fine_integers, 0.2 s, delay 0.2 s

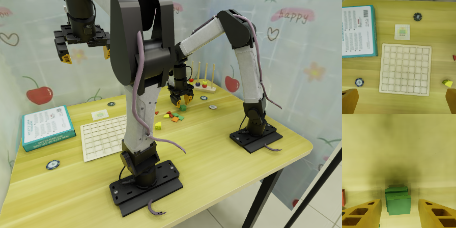R 301 -82 32, -3 -10 -99, 0 -100 10, 39. L 274 281 312, 47 2 -88, 2 -100 -2, 94. Camera -331 327 474, 73 -40 -56, -48 -88 0
30119,-8201,3172,30422,-87,-509,3919,27372,28104,31158,-30268,-238,-7557,9400

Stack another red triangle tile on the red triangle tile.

30793,-4129,5835,31435,-1924,894,3288,27372,28087,31170,-30269,-230,-7565,9400
